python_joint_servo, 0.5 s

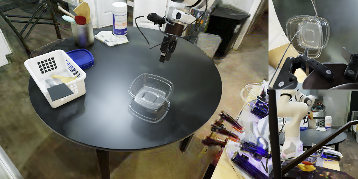R joints 23 10 -27 -128 39 122 142, 509 61 181, -7 45 -89, 13 -88 -45, 88. Camera 215 679 639, 43 -59 -69, -79 -61 3
arm.servo_j([0.394, 0.169, -0.468, -2.227, 0.685, 2.128, 2.483])
arm.gripper.move(0.088)

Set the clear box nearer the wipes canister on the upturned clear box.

arm.servo_j([0.394, 0.169, -0.465, -2.227, 0.685, 2.127, 2.484])
arm.gripper.move(0.087)
